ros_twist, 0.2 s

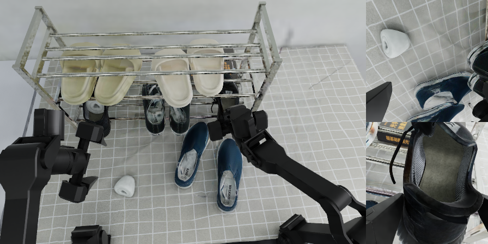R 380 -143 138, 83 7 -55, 16 -98 12, 61. L 200 256 236, 30 -27 -92, 89 -26 36, 85. Camera -20 37 864, 47 -2 -88, -4 -100 0

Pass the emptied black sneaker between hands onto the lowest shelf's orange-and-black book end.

right_twist: {linear: {x: 0.000, y: 0.001, z: -0.011}, angular: {x: 0.00, y: 0.00, z: 0.00}}
right_gripper: {position: 0.086}
left_twist: {linear: {x: 0.000, y: 0.000, z: 0.000}, angular: {x: 0.00, y: 0.00, z: 0.00}}
left_gripper: {position: 0.086}
